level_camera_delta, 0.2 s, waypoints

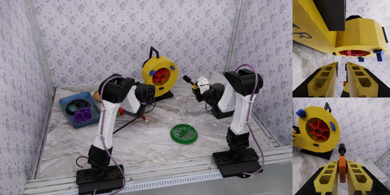R 265 774 1180, -43 0 90, 84 -37 40, 12. L 36 802 1191, 35 11 93, 4 -99 10, 18. Camera 941, 0 58 81, 100 0 0

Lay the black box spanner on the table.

R504521528488493508488 L497467485509500505509
